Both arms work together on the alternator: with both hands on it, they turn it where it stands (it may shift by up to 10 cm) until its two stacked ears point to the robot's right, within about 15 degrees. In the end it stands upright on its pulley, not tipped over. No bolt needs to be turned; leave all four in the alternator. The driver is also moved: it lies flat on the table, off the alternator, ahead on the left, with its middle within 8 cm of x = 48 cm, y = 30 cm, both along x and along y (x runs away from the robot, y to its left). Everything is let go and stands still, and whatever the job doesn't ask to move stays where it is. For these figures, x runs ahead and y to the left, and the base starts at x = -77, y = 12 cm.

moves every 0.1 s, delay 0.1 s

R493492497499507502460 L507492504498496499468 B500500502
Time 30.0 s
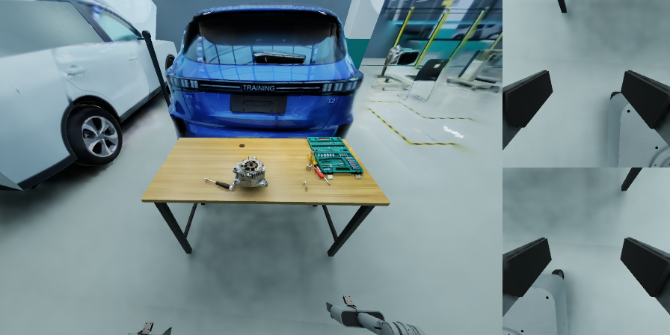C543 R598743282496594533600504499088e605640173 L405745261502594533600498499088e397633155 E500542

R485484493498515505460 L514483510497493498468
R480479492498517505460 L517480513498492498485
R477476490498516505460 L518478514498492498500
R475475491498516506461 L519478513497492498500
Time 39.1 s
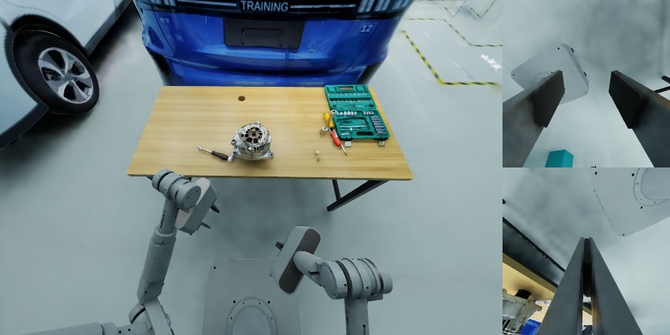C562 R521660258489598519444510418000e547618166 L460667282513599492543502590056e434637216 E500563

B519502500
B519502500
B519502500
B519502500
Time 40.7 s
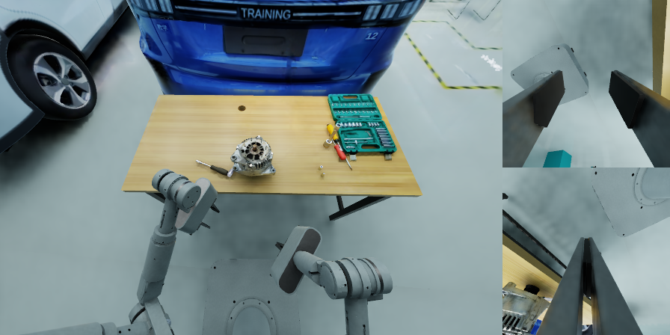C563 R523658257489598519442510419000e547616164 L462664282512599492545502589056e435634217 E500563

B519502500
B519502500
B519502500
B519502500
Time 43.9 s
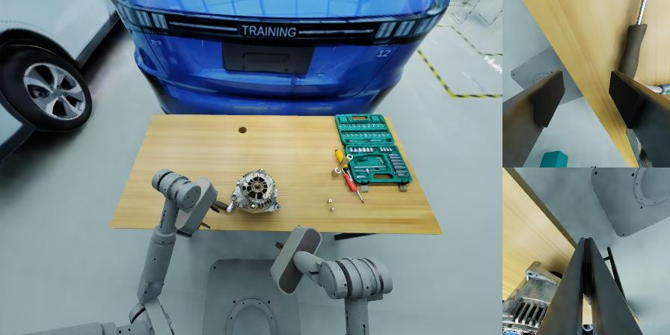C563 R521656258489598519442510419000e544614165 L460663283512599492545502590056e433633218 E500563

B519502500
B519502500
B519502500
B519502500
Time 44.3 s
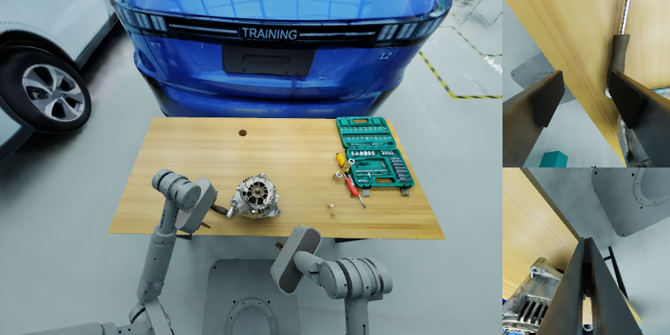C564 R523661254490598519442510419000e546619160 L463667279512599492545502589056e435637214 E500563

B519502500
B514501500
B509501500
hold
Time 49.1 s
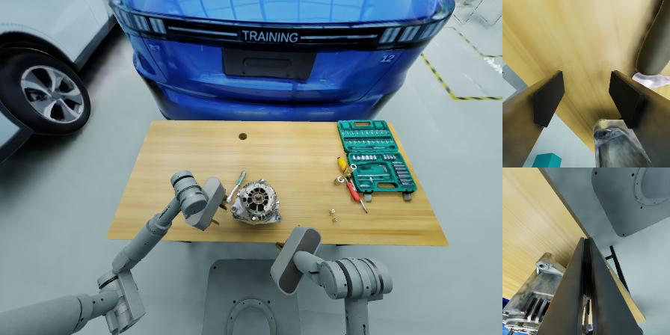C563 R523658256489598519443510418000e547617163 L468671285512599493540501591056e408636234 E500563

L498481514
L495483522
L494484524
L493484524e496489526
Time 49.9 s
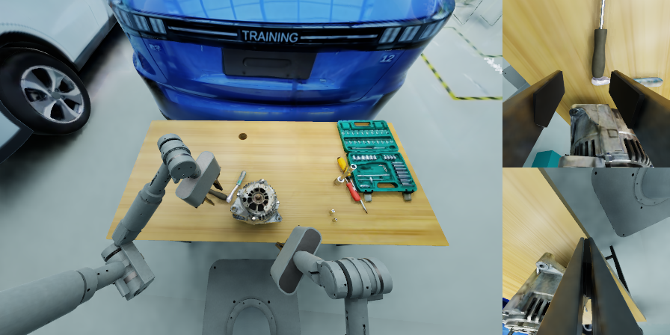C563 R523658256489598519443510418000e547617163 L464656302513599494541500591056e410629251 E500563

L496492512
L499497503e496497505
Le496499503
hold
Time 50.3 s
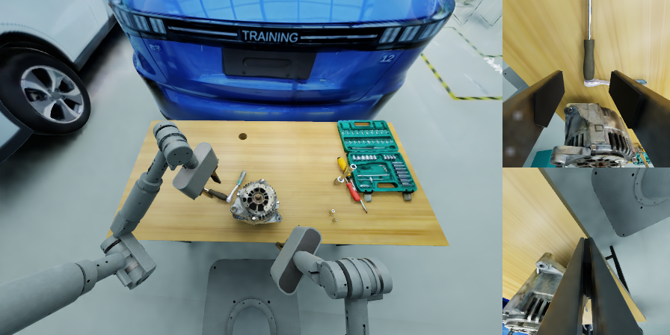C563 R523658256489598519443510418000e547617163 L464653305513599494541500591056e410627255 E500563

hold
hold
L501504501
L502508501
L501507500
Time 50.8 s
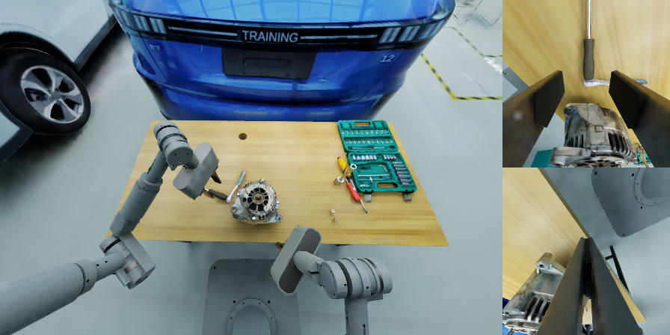C563 R523658256489598519443510418000e547617163 L464654306514599494540500592056e409627255 E500563

L501507500
L501508501
L501507500e491499502
L501507500e491499502
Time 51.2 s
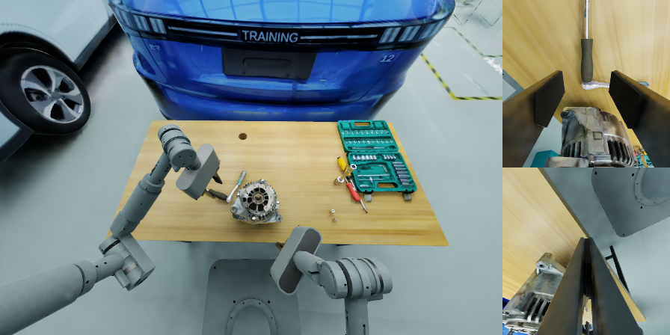C563 R523658256489598519443510418000e547617163 L465657306514599494540500591056e409627254 E500563

L500508501
L500507500
L500507500
L501509500
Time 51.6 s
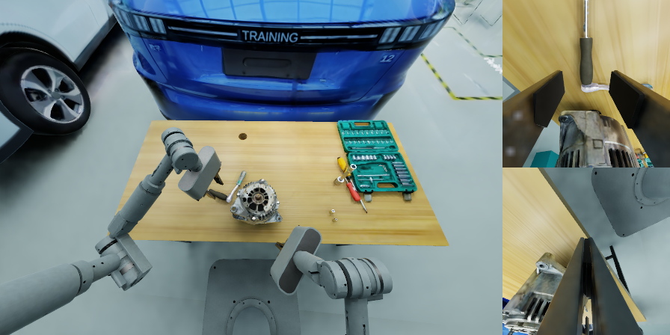C563 R523658256489598519443510418000e547617163 L465660306513599494540500591056e406628254 E500563

L501507499
L501507499
L501508500
L501507500
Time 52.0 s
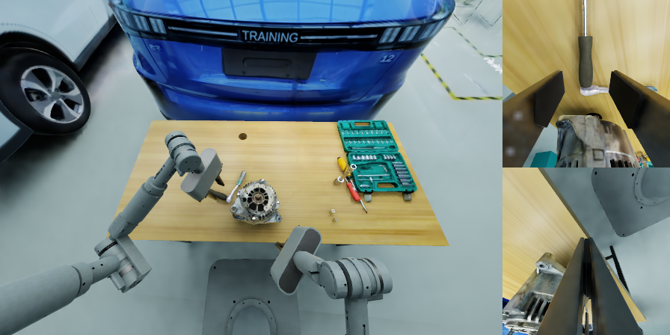C563 R523658256489598519443510418000e547617163 L466664306513599494540500592056e406628253 E500563

L501507499
L501508499e494500500
L500507499e494499501
L499506500
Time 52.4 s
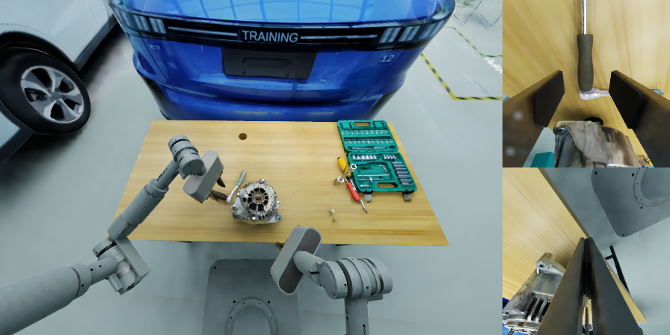C563 R523658256489598519443510418000e547617163 L466667306513599494541500591056e404629252 E500563

L501506500
L501506500
L500505499
L500505499
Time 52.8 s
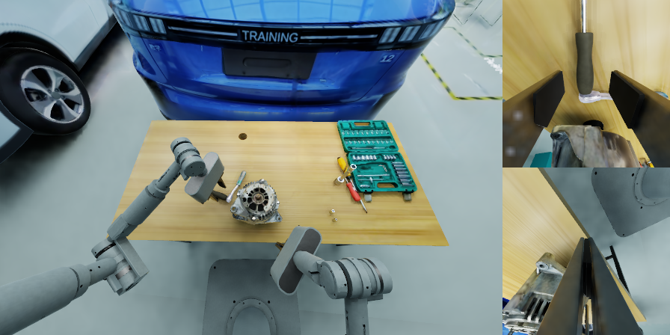C563 R523658256489598519443510418000e547617163 L466669306513599494540500592056e404629252 E500563

L501505500
L500504500
L500503499
L500503499
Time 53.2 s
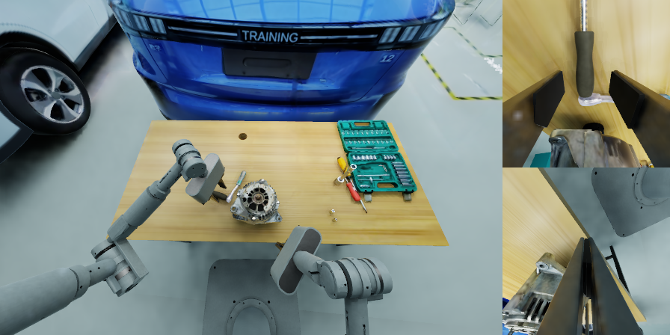C563 R523658256489598519443510418000e547617163 L466670306513599494540500592056e403629251 E500563

L500503500
L500502500
L500502499
L500503499
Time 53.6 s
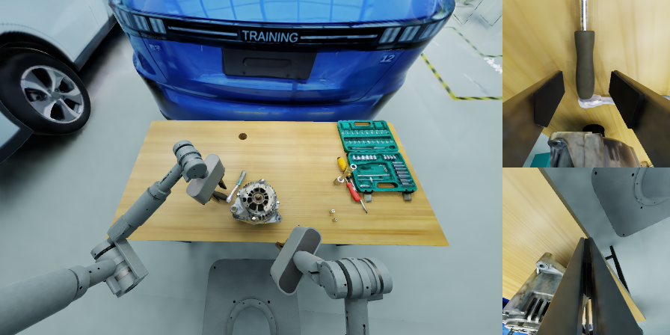C563 R523658256489598519443510418000e547617163 L467671306513599494540500592056e403629251 E500563

L501503500
L501502500
L500502500
L500502500
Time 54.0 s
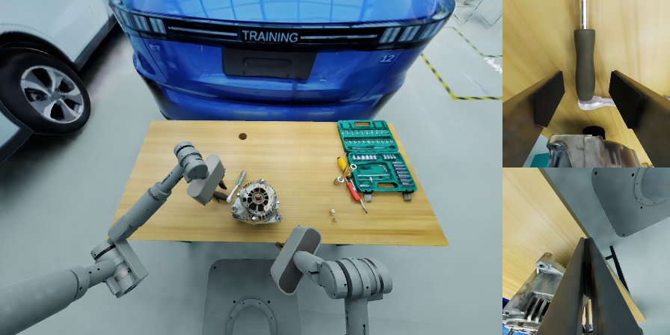C563 R523658256489598519443510418000e547617163 L467673306513599494540500592056e403630250 E500563

L500502500
L500503499
L500503499
L500502500
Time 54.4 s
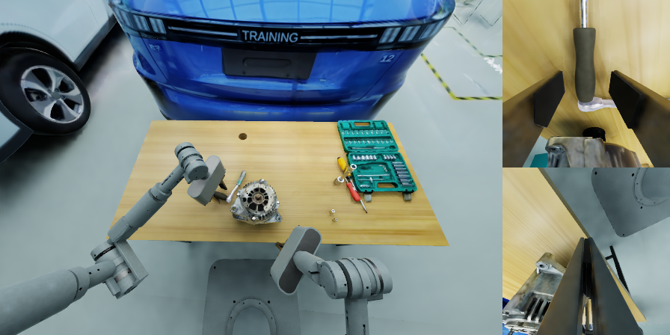C563 R523658256489598519443510418000e547617163 L467674306513599494540500592056e403630250 E500563

hold
hold
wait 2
L500501500500500500460
L500502500500499500460
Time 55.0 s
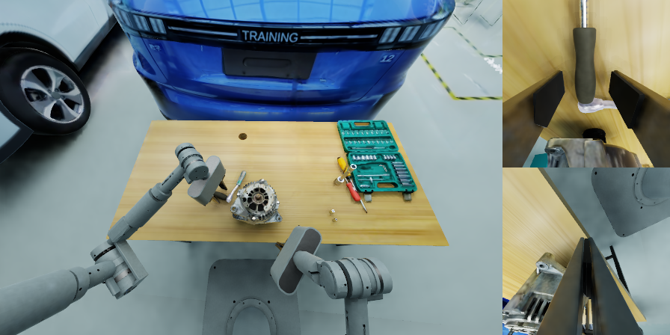C563 R523658256489598519443510418000e547617163 L467674306513599494540500592039e403630250 E500563

L500501500500499500461
L500500500500500500475
L500501500500500500476
L500501500500500500476
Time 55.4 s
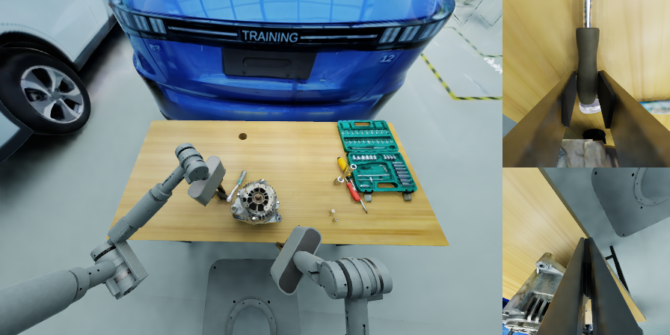C563 R523658256489598519443510418000e547617163 L467674306513599494540500592025e403630250 E500563

L500492500
L500484501
L499481505
L499480507
L498480508
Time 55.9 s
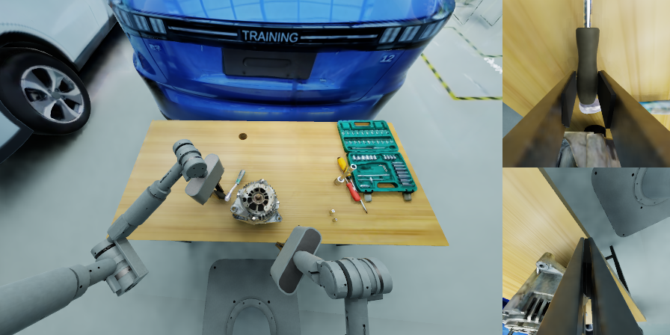C563 R523658256489598519443510418000e547617163 L465668307512599493540501592025e404628253 E500563

L498481510
L499489507
L500497502
hold
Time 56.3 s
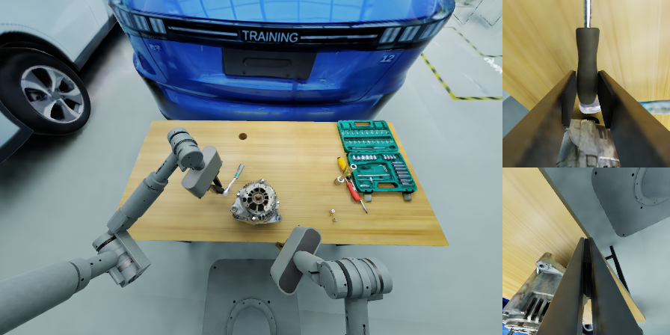C563 R523658256489598519443510418000e547617163 L465663309512599494540501592025e405626256 E500563

hold
L498503508e499497505
L494511529500501501490e497490515
L487519550e495483525
L480521559e494479529
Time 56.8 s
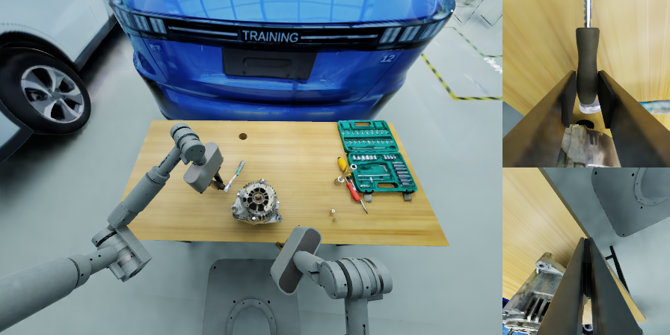C563 R523658256489598519443510418000e547617163 L464666317512599493542501591025e404624260 E500563

L478517554499499500490e494479527
L483510535e496485518
L493504514e498494506
L499500503
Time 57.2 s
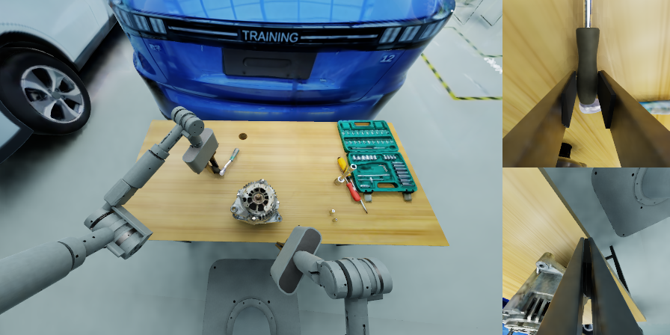C563 R523658256489598519443510418000e547617163 L457673336512599493541502591025e402617269 E500563

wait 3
L500501500
L500502500501499499490
L500503500
L499504500
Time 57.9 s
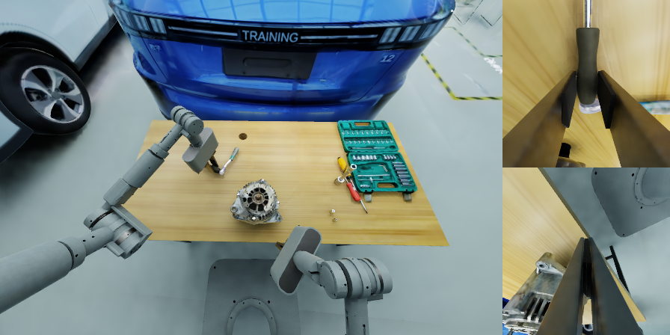C563 R523658256489598519443510418000e547617163 L457673336513599494541501591025e402617269 E500563

Le507502497
L500501500e508503497
L501503500
L501503500
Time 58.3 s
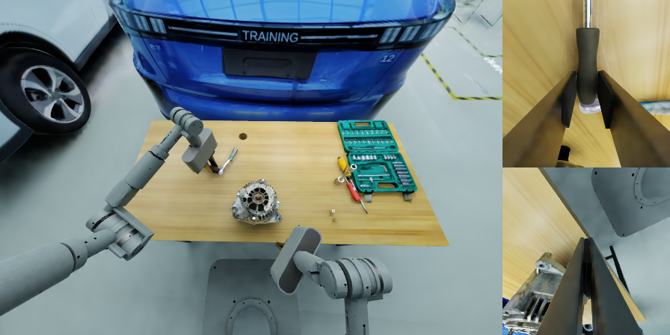C563 R523658256489598519443510418000e547617163 L456674337513599494540501592025e403618268 E500563

L500503500
hold
L500502500
L500502500
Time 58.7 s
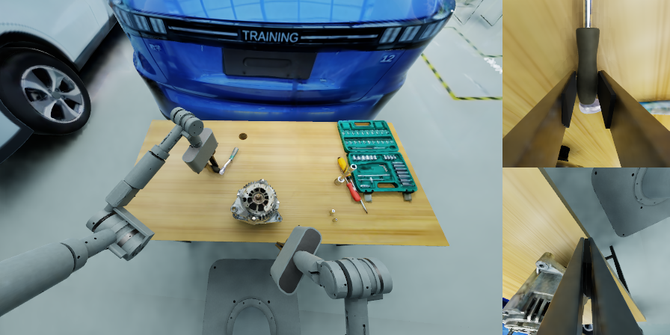C563 R523658256489598519443510418000e547617163 L456674337513599494540500592025e403618268 E500563

L500502500
L500500500
L500500500
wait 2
L500501500500500500524
L500501500500500500524
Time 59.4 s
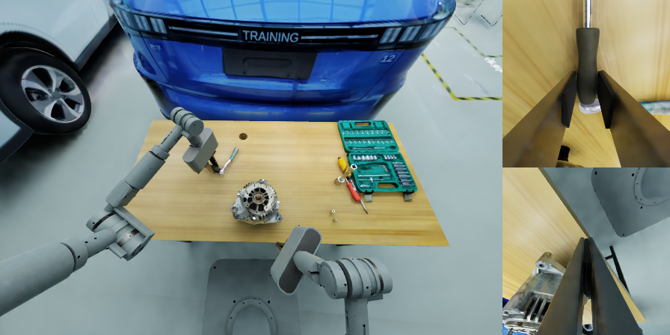C563 R523658256489598519443510418000e547617163 L457674337513599494540500591029e404618268 E500563

L500501499500500500515
hold
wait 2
L501488499
L502476498
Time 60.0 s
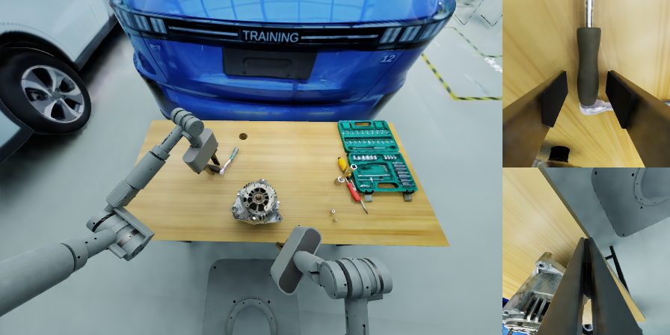C563 R523658256489598519443510418000e547617163 L456674336513599494540501592048e404617268 E500563

L506481495
L509488494
L510491492
L510491492
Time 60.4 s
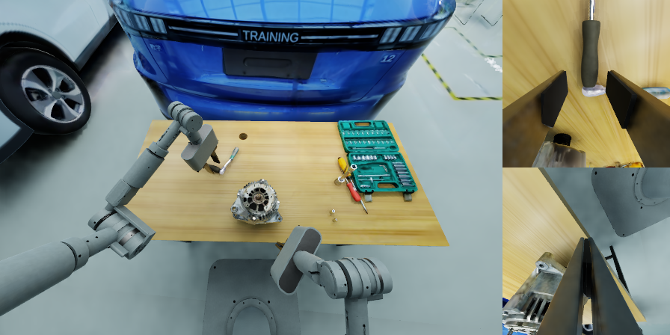C563 R523658256489598519443510418000e547617163 L459667335513599494540500592048e405617269 E500563

L510490492501507499488
L510491492502515498488
L509491492503517498500
L509490492503518498500e501500500
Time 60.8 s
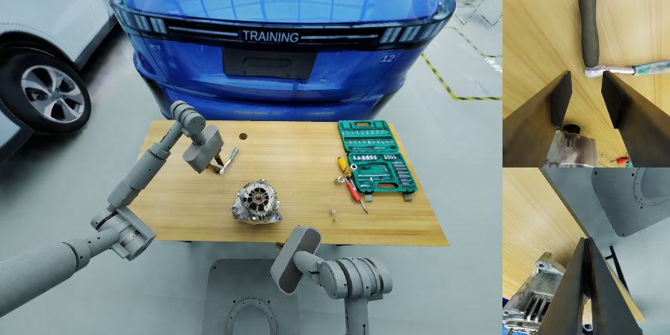C563 R523658256489598519443510418000e547617163 L465662331515599494555496583036e406617269 E500563

L509491492502518498500e502500500
L510491492502518498500
L509490492503518498500
L509491493503518498500
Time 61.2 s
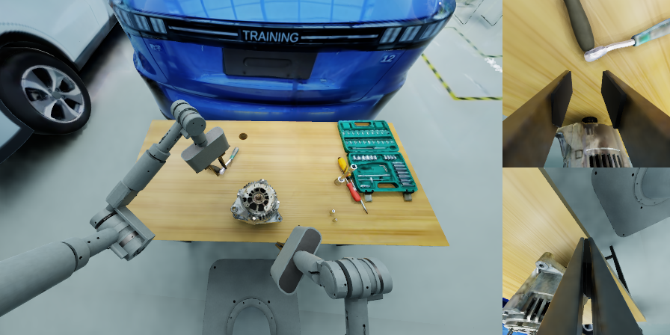C563 R523658256489598519443510418000e547617163 L469658327516598494576491564036e406616270 E500563

L509491492503518498500
L509490492503518498500e504500500
L509491493503518498500e506500500
L510491492502517498500
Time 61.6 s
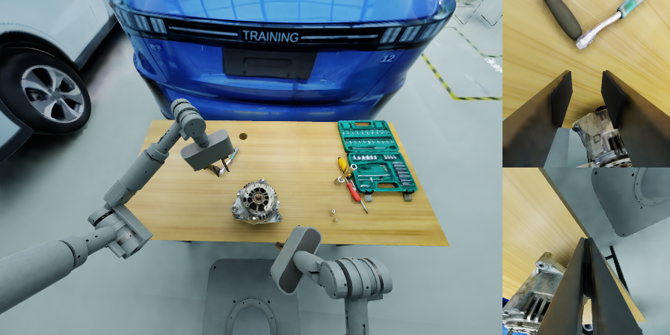C563 R523658256489598519443510418000e547617163 L471655324517598493589488543036e405615271 E500563

L509491492502517498500
L509491492503518498500
L508490492503518498500
L509490492503518498500e507500500
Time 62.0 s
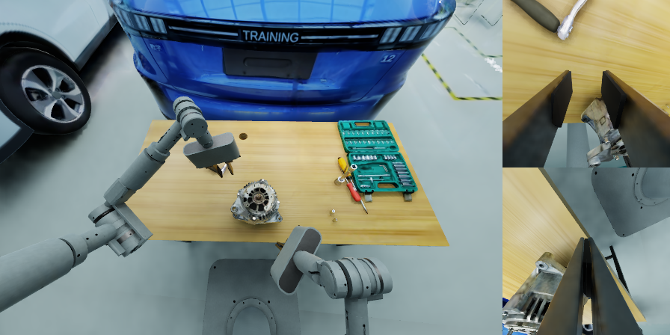C563 R523658256489598519443510418000e547617163 L477650320519598492598482513036e406614272 E500563

L509491493503518498500e510501499
L510491492502518497500
L510490492503518498500
L509490492503518498500
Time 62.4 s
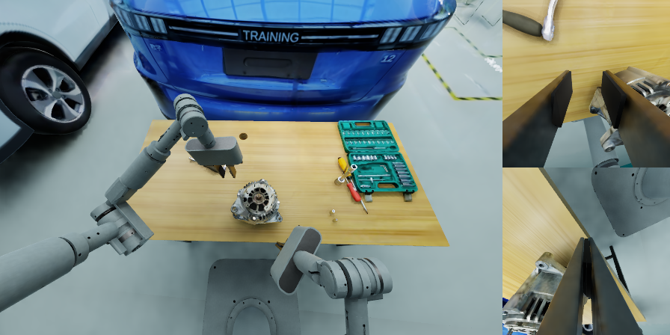C563 R523658256489598519443510418000e547617163 L480647317519598491597480488036e408613273 E500563

L509491492503518498500e508499501
L509491492503518498500e511500499
L511490491502518497500
L510490492502518498500
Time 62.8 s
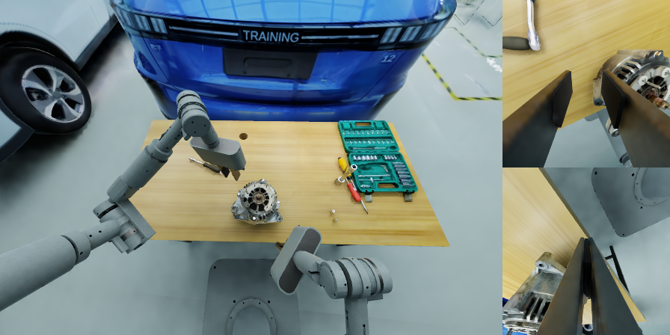C563 R523658256489598519443510418000e547617163 L483642313520597490589478460036e410611275 E500563

L509490493503518498500
L509491492503518498500e509498501
L509491492503518498500e512499500
L511490491503518497500
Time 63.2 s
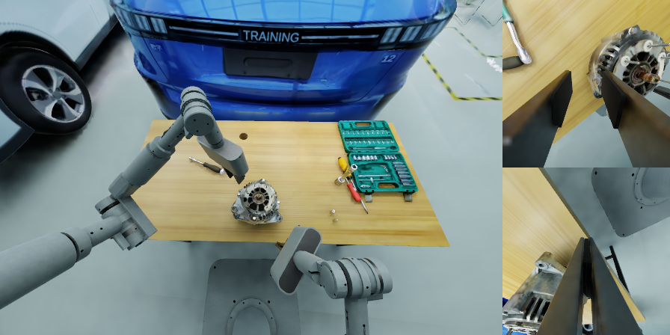C563 R524660256489598519443510418000e548619162 L488640309520597488573477436036e413611276 E500563

L510490492503517498500
L509491493502517498500
L509490493502518498500e512497501
L509490492503518498500e515498499
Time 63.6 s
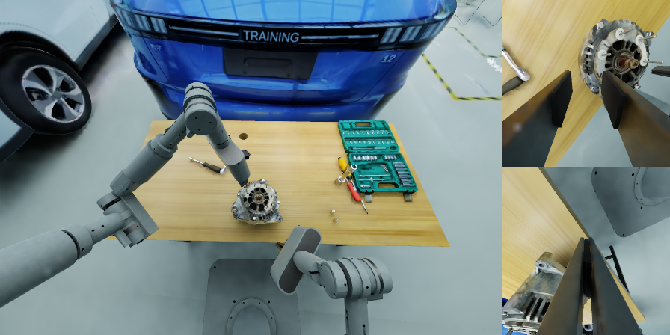C563 R524660256489598519443510418000e548619162 L492636305520597487552478417036e415609278 E500563

L511491490503518497500
L510491492503518498500
L509491492503518498500
L509490492503518498500e515497500
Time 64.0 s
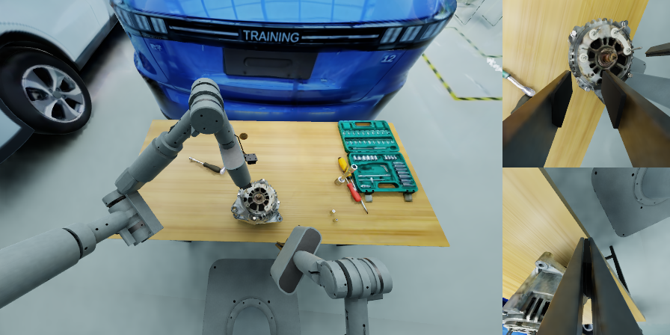C563 R524660256489598519443510418000e548619162 L496631301519597485523481405036e420607279 E500563

L509490492503518498500e518498498
L511490491502518498500
L506494495501510499500
L502499499
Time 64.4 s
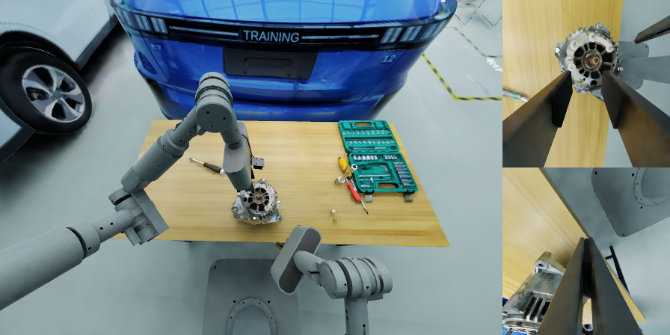C563 R524660256489598519443510418000e548619162 L500627298518597484499484401036e424605279 E500563

hold
hold
R500500504501500500500 L503500498501500502500
R499501507502500501500 L506500495503500503500
R499501508e518519516 L507501494504500503500
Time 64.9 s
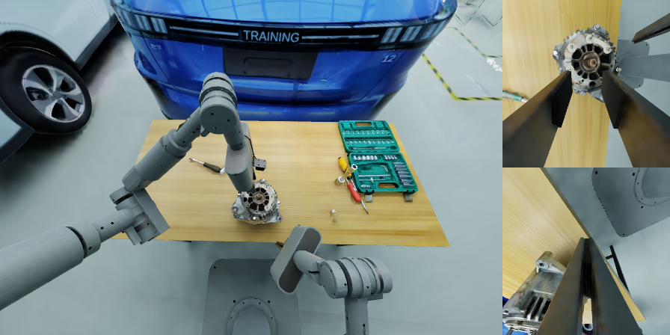C563 R523660256489597520443510418000e549619163 L501628297516598485500485401036e426604279 E500563

R500501506e523524521 L505501495503501503500e518505491
R502502509502499500500 L505502496502501503500e519507488
R500502509 L507503494501500502500
R499503508e517516519 L506504494502500502500
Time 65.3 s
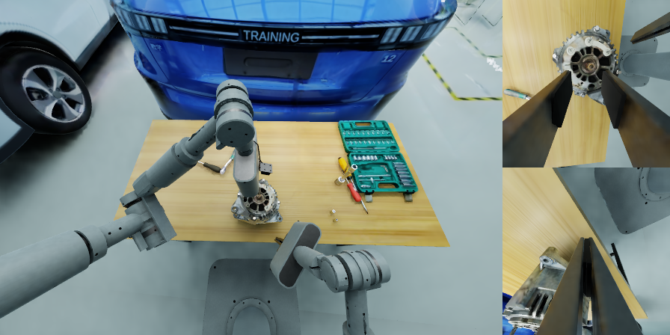C563 R523660260487597521443511418000e555626169 L503628295512599490500490401036e432605277 E500563

R499503509501500501500e522520523 L506505495503500503500
R502502510 L505504496502500503500e513504492
R501503508 L503505497502500502500e512506490
R499504508501500500500e518513518 L504507497502500502500
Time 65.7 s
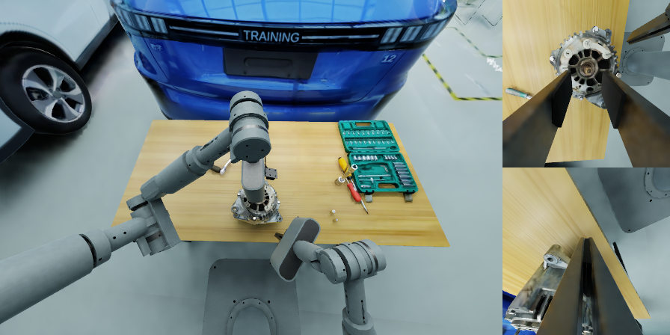C563 R523662263487597522443511418000e561631176 L506630294508600494501494400036e436606275 E500563

R499504508e524516521 L503508498502501503500
R502504510502500500500 L502509498502501503500
R500503508 L501507498502500502500e507507491
R500505506e515508512 L501507499502500502500e508508489
